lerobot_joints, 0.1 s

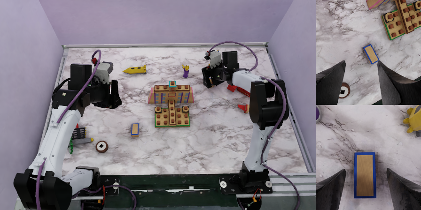R joints 5 120 79 -8 -17 -17, 504 -220 25, 61 34 -72, 49 -87 0, 64. L joints -8 66 65 -47 21 2, 279 211 209, 57 -44 -70, -37 -89 26, 49. Camera -166 52 944, 50 -1 -87, -1 -100 0
{"right_j1.pos": 5.4, "right_j2.pos": 119.8, "right_j3.pos": 79.0, "right_j4.pos": -7.6, "right_j5.pos": -16.6, "right_j6.pos": -17.5, "right_grip.pos": 74, "left_j1.pos": -8.0, "left_j2.pos": 65.9, "left_j3.pos": 65.0, "left_j4.pos": -47.3, "left_j5.pos": 21.3, "left_j6.pos": 1.6, "left_grip.pos": 57}

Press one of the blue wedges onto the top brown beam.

{"right_j1.pos": 5.5, "right_j2.pos": 119.8, "right_j3.pos": 78.9, "right_j4.pos": -7.2, "right_j5.pos": -16.7, "right_j6.pos": -17.5, "right_grip.pos": 76, "left_j1.pos": -8.0, "left_j2.pos": 65.9, "left_j3.pos": 65.0, "left_j4.pos": -47.3, "left_j5.pos": 21.3, "left_j6.pos": 1.6, "left_grip.pos": 58}
